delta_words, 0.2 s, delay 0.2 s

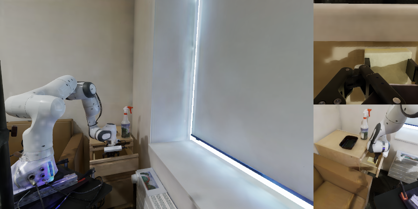R -368 679 1249, 0 100 -1, -93 -1 -36, 58. Camera 534, 0 13 99, 100 -3 0

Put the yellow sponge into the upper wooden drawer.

R right 2 down 21 away 3 ccw 1 close 40
